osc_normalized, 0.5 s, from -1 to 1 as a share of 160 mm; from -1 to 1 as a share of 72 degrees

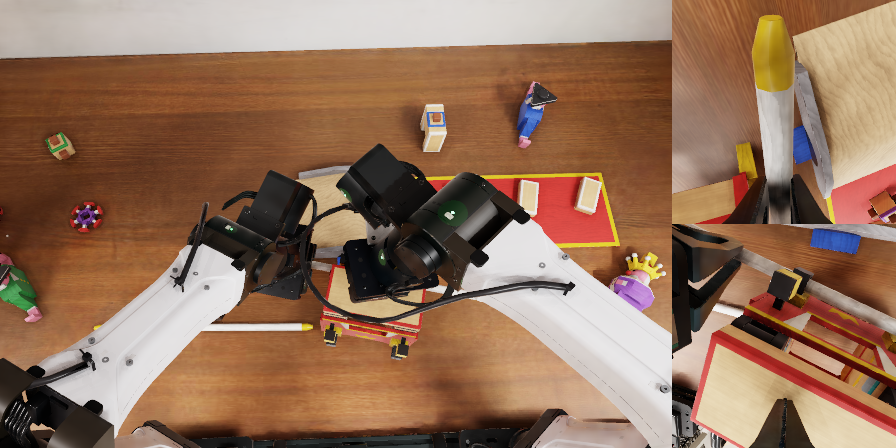R 220 -17 193, 2 26 -96, 16 -95 -25, 0. L 278 70 91, 20 -28 -94, 94 -22 27, 12. Camera 66 30 793, 36 -1 -93, -3 -100 0

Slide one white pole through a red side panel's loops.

[0.000, 0.003, 0.000, 0.000, 0.000, 0.000, 1.00, 0.004, 0.015, 0.003, 0.000, 0.001, 0.000, 0.32]
